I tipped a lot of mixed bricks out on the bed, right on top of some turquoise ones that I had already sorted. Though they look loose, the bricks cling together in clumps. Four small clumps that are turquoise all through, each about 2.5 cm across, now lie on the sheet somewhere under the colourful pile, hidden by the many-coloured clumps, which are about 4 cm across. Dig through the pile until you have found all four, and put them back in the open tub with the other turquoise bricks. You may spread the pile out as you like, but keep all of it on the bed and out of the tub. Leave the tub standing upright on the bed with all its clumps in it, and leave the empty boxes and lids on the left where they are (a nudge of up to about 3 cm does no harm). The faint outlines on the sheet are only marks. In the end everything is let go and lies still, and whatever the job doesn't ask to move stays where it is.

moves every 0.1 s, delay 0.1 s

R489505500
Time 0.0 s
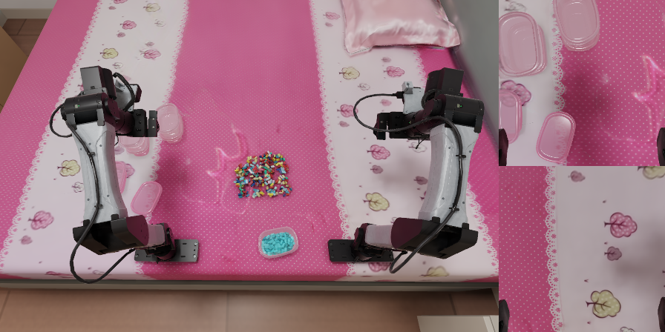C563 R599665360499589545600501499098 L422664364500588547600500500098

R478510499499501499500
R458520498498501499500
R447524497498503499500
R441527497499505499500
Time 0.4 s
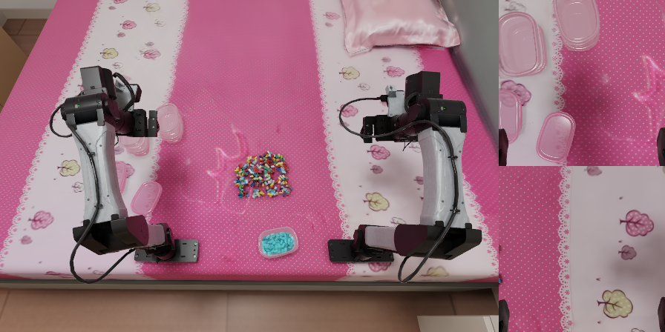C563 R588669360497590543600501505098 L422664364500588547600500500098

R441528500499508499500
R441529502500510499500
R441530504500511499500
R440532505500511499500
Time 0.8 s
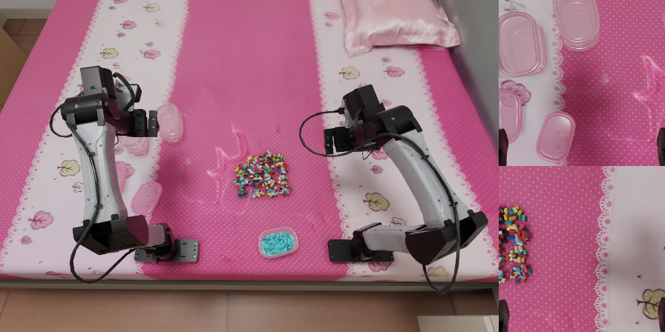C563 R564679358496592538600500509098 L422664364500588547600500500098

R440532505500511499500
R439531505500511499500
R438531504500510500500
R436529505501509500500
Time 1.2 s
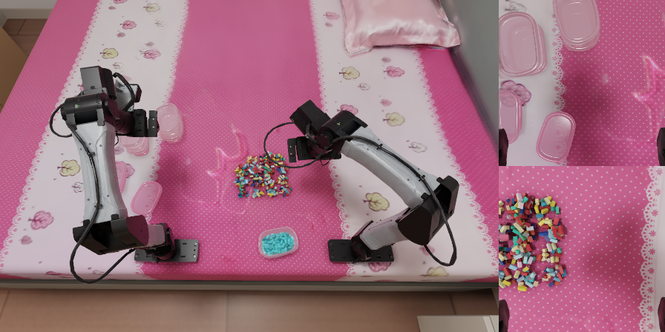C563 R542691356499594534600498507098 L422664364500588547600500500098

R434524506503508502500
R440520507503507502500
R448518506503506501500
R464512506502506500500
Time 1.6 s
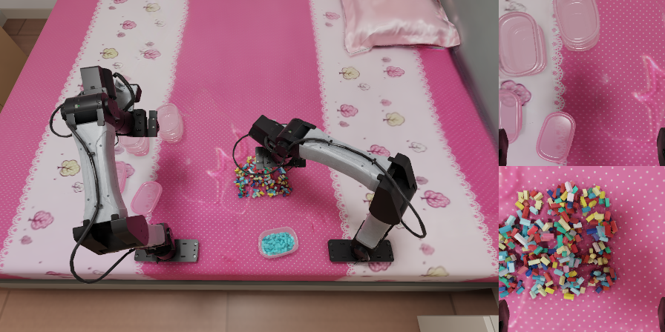C563 R520701356500595531600499505098 L422664364500588547600500500098

R475508504502505500500
R489503504502504499500
R497500503503503499500
R501499503503502498500
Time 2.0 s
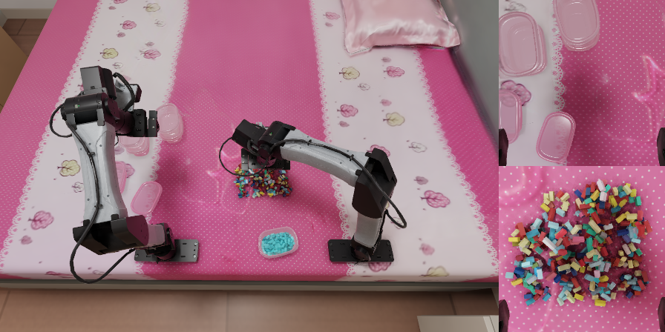C563 R512704357499595531600500502098 L422664364500588547600500500098

R502499503502501498500
R502499502502501497500
R502499502502501497500
R502500501502501497500
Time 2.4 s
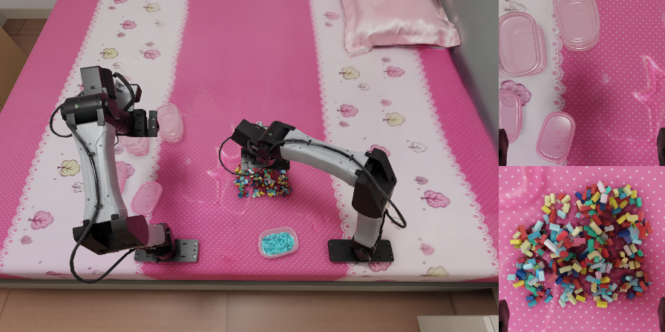C563 R511704357499595532600501501098 L422664364500588547600500500098

R503501500
R503501500
R502501500
hold
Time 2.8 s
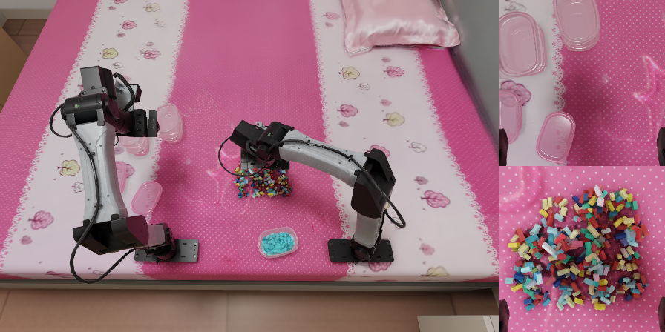C563 R512704357501594534600498500098 L422664364500588547600500500098

hold
hold
hold
R494510496498497501460
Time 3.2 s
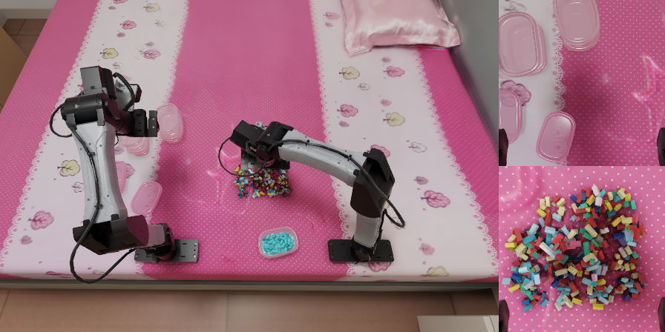C563 R512704357502594533600498500098 L422664364500588547600500500098

R489521492495493501460
R480541485491487500460
R474559478487482499460
R470568476485480499460
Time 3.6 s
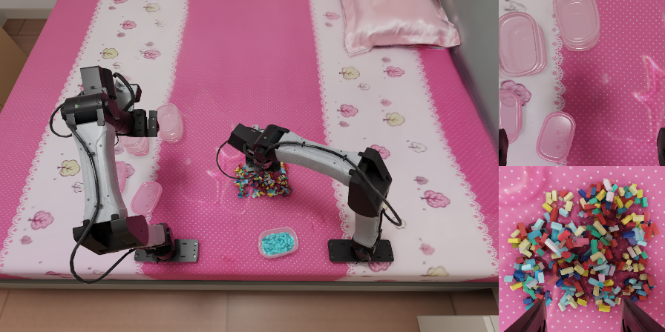C563 R509710356501595531600497505040 L422664364500588547600500500098

R469568477485479500471
R474556485489484502486
R480547491493490503500
R471528503496494504500
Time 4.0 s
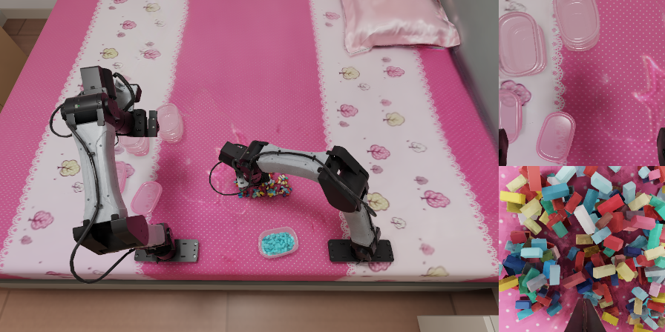C563 R502730351501598519598495521000 L422664364500588547600500500098

R459513514497496504500
R449503521498497504500
R452502522497497502500
R477491515495497499500
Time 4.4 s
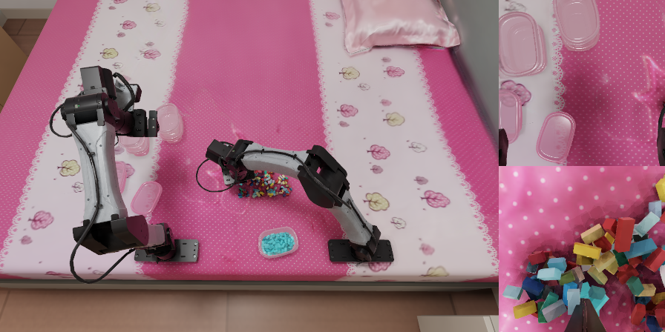C563 R487734358495598520597500523000 L422664364500588547600500500098

R498481510493497497500
R532485515489498495500
R554493526485498494500
R568504533482498494500
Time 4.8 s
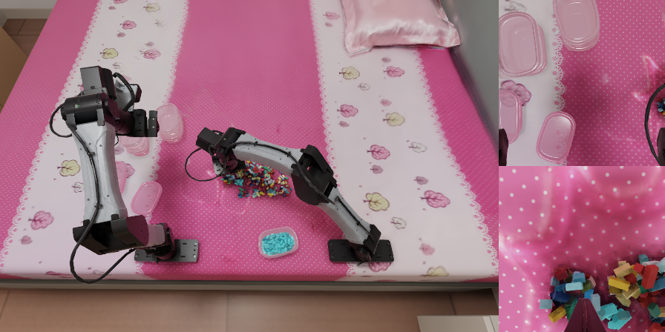C563 R484729365495598518597500525000 L422664364500588547600500500098

R569503533482497495500
R549514515485495497500
R528524498488494499500
R507521469491493501500
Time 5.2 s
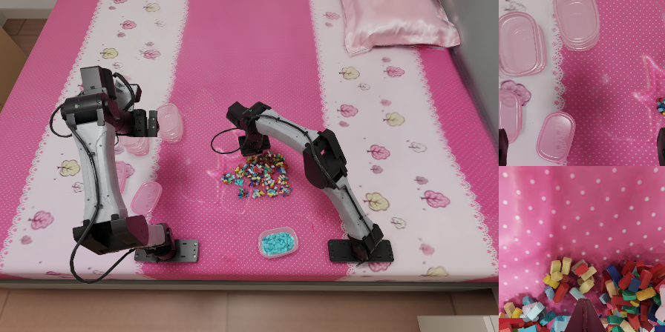C563 R505731379502600506598497520000 L422664364500588547600500500098

R496513451494494502500
R491498446497495504500
R484482450501497508500
R489470468502500509500
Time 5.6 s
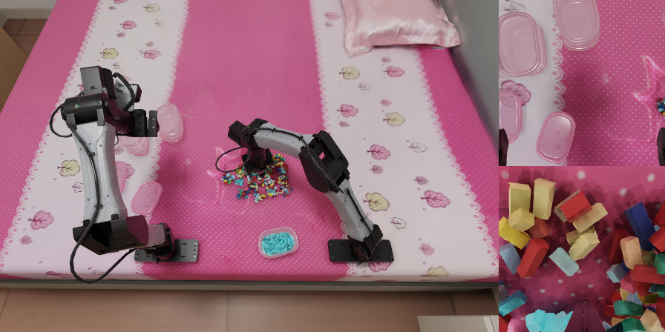C563 R508739364508600498596493527000 L422664364500588547600500500098

R499467482501502508500
R519476497500503506500
R538485504498503504500
R549497508498502503500
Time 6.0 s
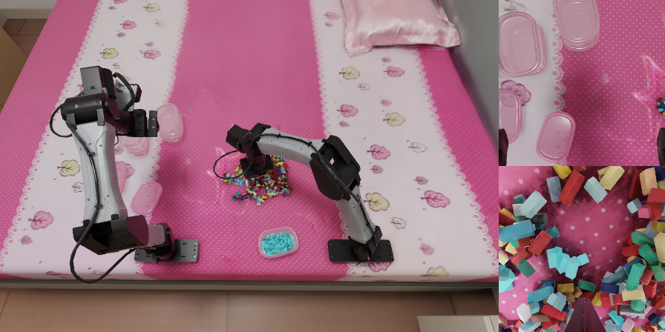C563 R509731359503600501596496527000 L422664364500588547600500500098

R547504512498500504500
R530513509499497504500
R514520506500496505500
R515513517501496506500
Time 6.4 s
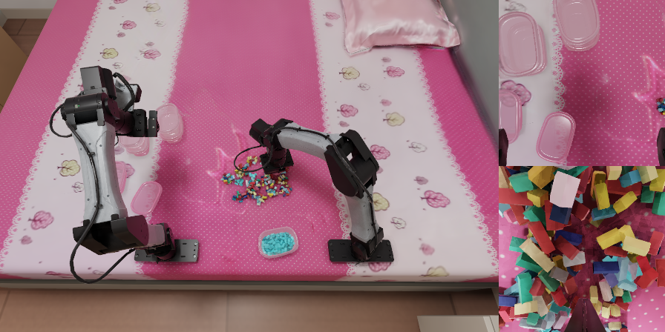C563 R524735363505600499597495522000 L422664364500588547600500500098

R523505527500496505500
R532499537500497504500
R536498539499497503500
R521488522498495503500
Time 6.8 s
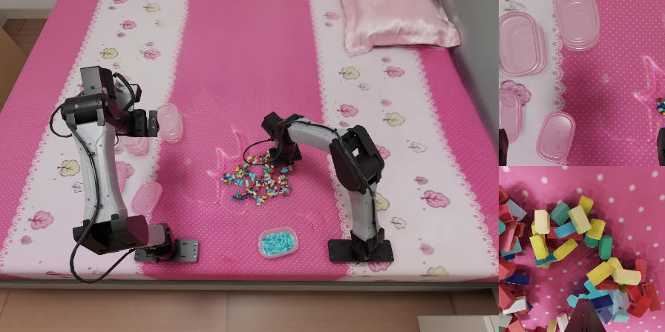C563 R533736372503600501598497522000 L422664364500588547600500500098

R508478504497494502500
R488480473496494502500
R474484452497495502500
R466489437497497502500
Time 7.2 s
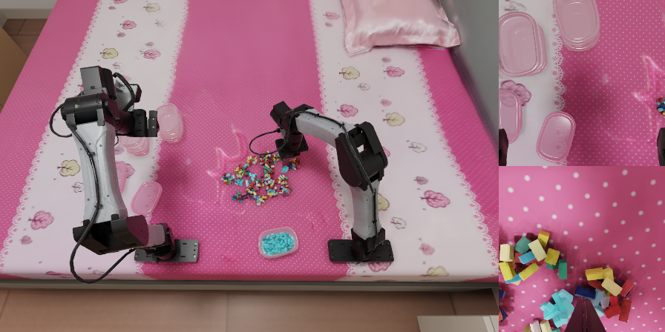C563 R535733376502600501597497524000 L422664364500588547600500500098

R464493433498500503500
R474508450498503503500
R484522467499505503500
R484518468499505504500
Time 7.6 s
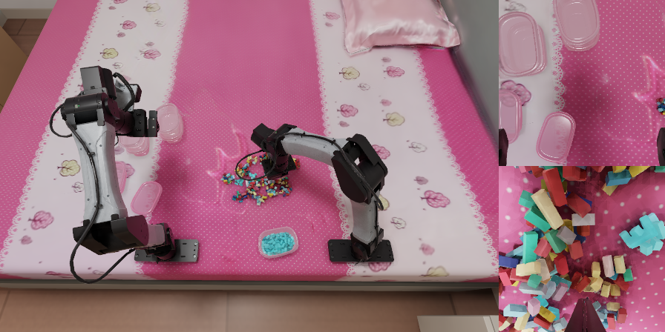C563 R524733356504600500595496530000 L422664364500588547600500500098

R479509462499504504500
R472500453499503504500
R470494449499502504500
R480477465500504505500
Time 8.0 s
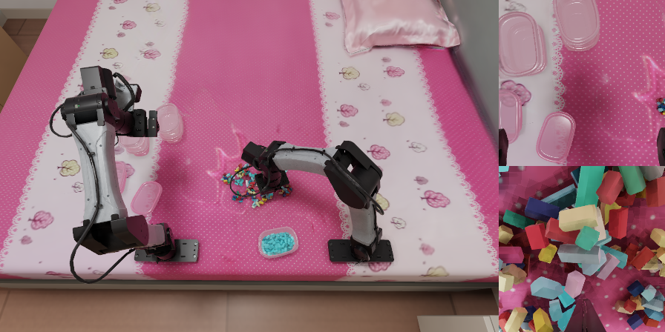C563 R518737345504600500595496530000 L422664364500588547600500500098

R490463481501505505500
R496445508509505506500
R496433528518503508500
R498433537522502508500
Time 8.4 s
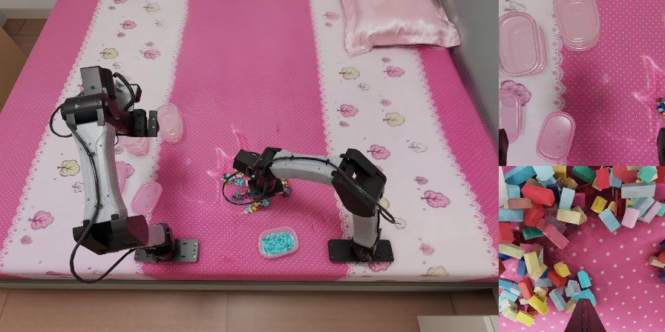C563 R512728340500600506596498528000 L422664364500588547600500500098

R502440538523501506500
R505457531518501504500
R506469524514500502500
R505480514508499501500
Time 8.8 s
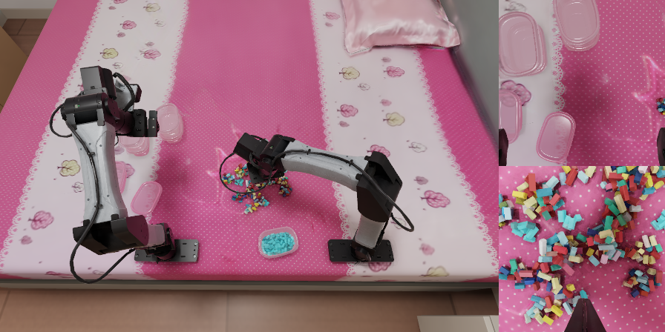C563 R510712350493596527597500525000 L422664364500588547600500500098

R504485508505499501500
R502488505503499502500
R502489503502499502500
R502490503502499502500
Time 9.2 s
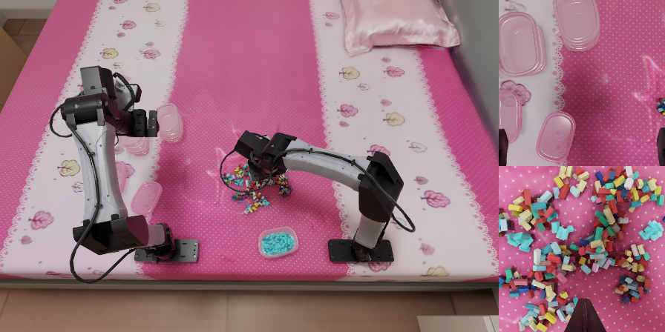C563 R511710352495595530597497525000 L422664364500588547600500500098

R502490503502499502500
R501491503502499502500
R501493502
R500497500
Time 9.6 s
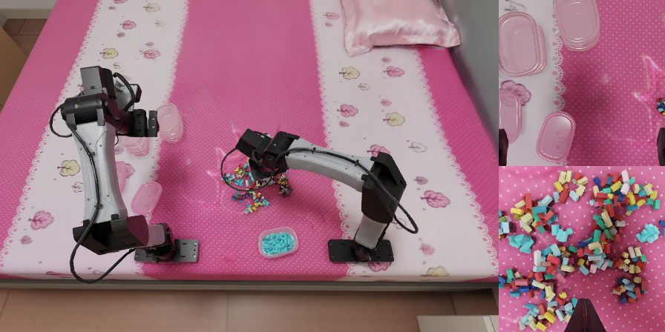C563 R512708353493595532597498526000 L422664364500588547600500500098

hold
hold
hold
R488506501496497499540
R477512503492494498540
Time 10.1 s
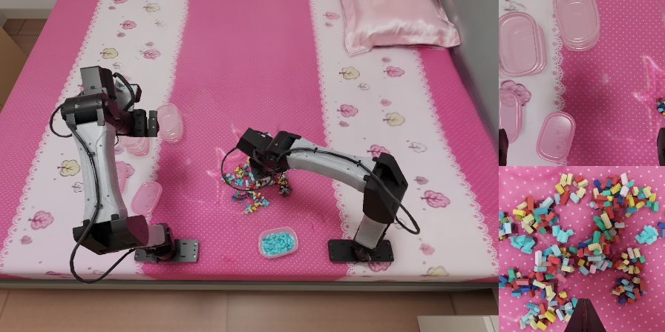C563 R512707353493594532596498527008 L422664364500588547600500500098

R457525505484488495531
R447542502476483491507
R454556497475483489500
R469562490478486490500
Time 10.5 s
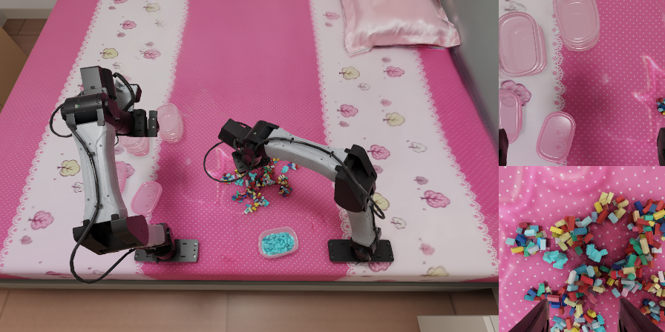C563 R496711359491597523593500536046 L422664364500588547600500500098

R489557485483491492500
R497549485488495495500
R499538488492497498500
R500535490494498498500
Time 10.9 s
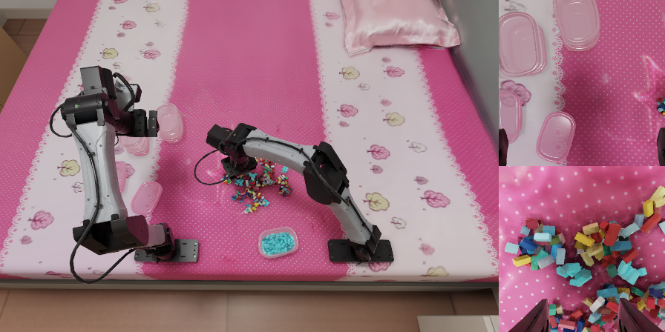C563 R491725358497599510590498544046 L422664364500588547600500500098

R499535491495499498500
R499535492495499498500
R500538491495499498500
R502538491494499497500
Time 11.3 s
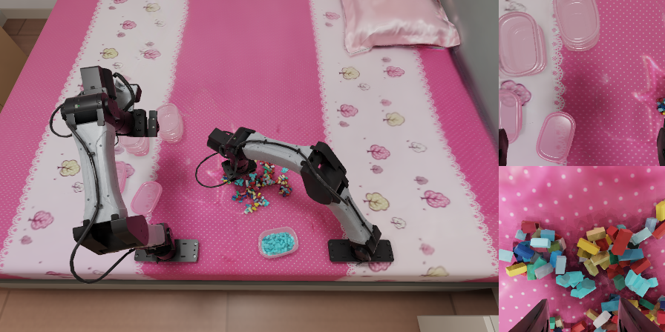C563 R490729358496599510589499545046 L422664364500588547600500500098

R501533490496484498500
R500527490498470499500
R500522489499458501500
R498515491500451503500
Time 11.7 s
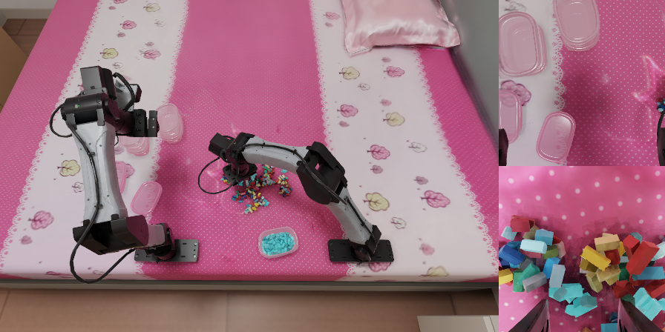C563 R491735358496599510581498558046 L422664364500588547600500500098

R496515491500447504500
R494515492500446506500
R495515492498460505500
R495515492497475504500
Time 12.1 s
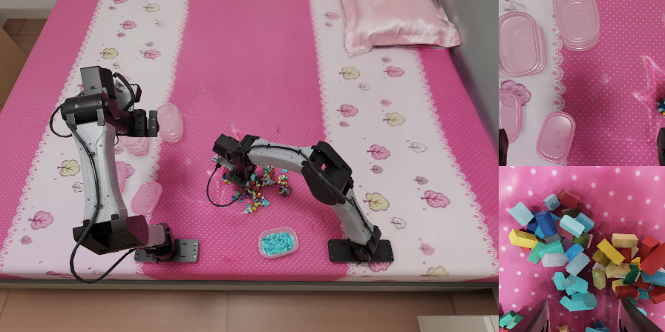C563 R491735358489599510546496589046 L422664364500588547600500500098

R496515492496487502500
R498515491496493501500
R500515491495496501500
R501515490495497500500
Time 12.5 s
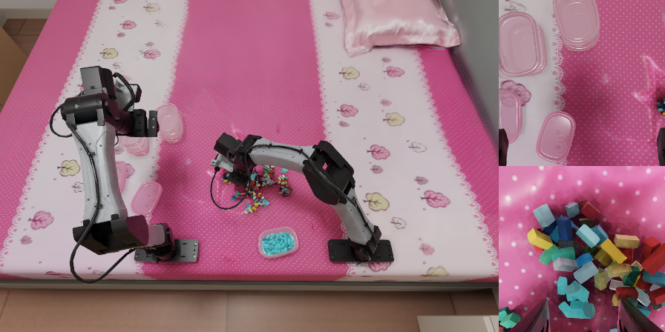C563 R490735359485598510532496594046 L422664364500588547600500500098

R501514490494498500500
R501513491494499499500
R502513491495499499500
R502513491495500499500
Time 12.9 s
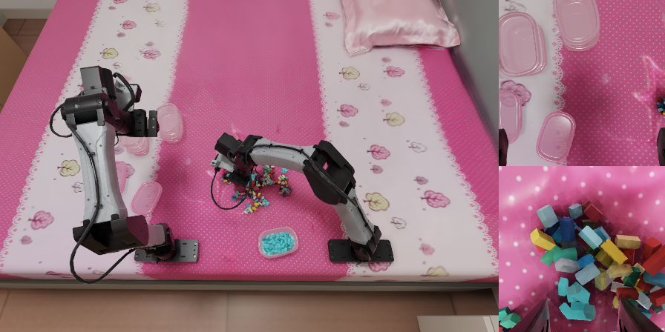C563 R489735359484598509531496595046 L422664364500588547600500500098

R502513491495500499500
R501504495495489498500
R500495500495479498500
R501495495495477498500
R503497491496479498500
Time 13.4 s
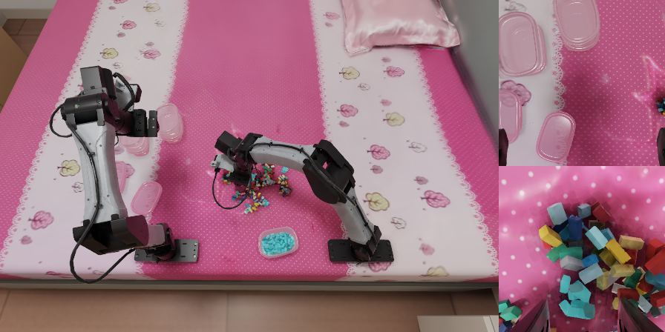C563 R489734359483598506520498598046 L422664364500588547600500500098

R505502487496485498500
R504503489497491498500
R503502492497496498500
R503501493498498499500
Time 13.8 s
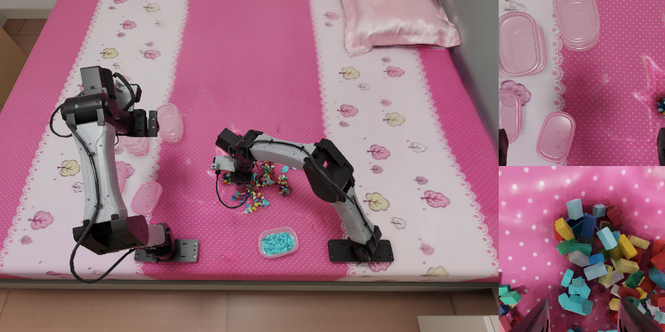C563 R489734359483598502506499600046 L422664364500588547600500500098

R503501494
R502501494
R501499495
R500498497
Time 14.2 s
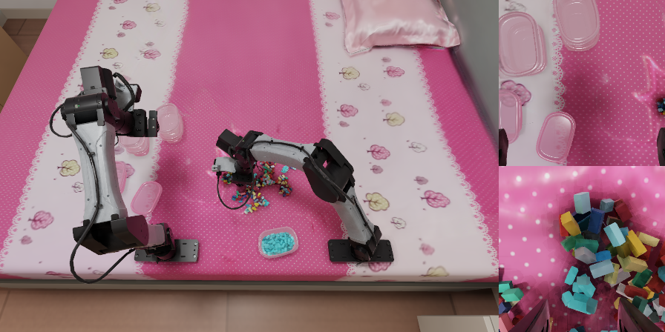C563 R490735358483599501505500600046 L422664364500588547600500500098

R500498498
R500498498
R499498499
R499498499
R499498499
R499498500
R500498500
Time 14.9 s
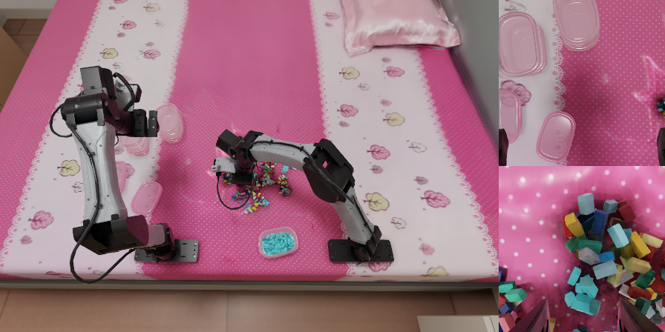C563 R490735357483599501505500600046 L422664364500588547600500500098

R500498500
hold
hold
hold
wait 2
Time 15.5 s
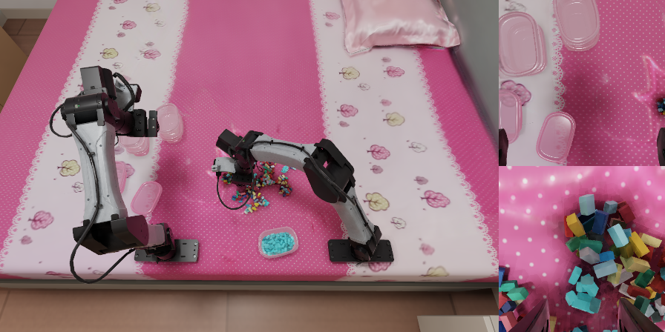C563 R490734357483599501505500600046 L422664364500588547600500500098

hold
R501505500500500500486
R502509499500500500486
R501510499500500500492
R498509501
